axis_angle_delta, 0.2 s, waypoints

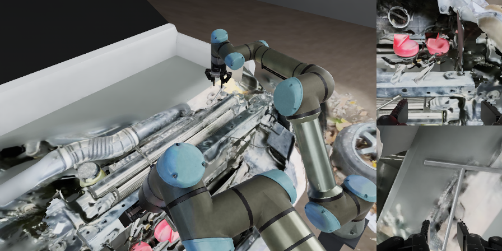R 794 -480 183, 15 -24 -96, 88 47 2, 36. L 369 363 367, 48 -1 -88, 3 100 0, 87. Camera -18 610 993, 53 -57 -63, -73 -69 0

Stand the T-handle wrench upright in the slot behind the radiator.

right position: 1.4 0.0 -1.2; rotation: 0.02 0.25 -0.97 0.6; gripper: 3.6
